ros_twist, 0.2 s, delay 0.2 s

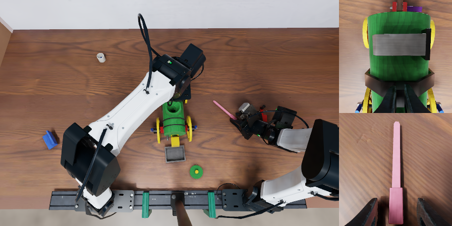R 309 -243 13, 56 56 -61, 70 -72 -1, 33. L 344 18 176, 27 2 -96, 5 -100 0, 7. Camera 56 27 794, 34 0 -94, 0 -100 0

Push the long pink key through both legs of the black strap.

right_twist: {linear: {x: 0.000, y: 0.000, z: 0.000}, angular: {x: 0.00, y: 0.00, z: 0.00}}
right_gripper: {position: 0.034}
left_twist: {linear: {x: 0.002, y: -0.001, z: 0.000}, angular: {x: 0.00, y: 0.00, z: 0.00}}
left_gripper: {position: 0.000}
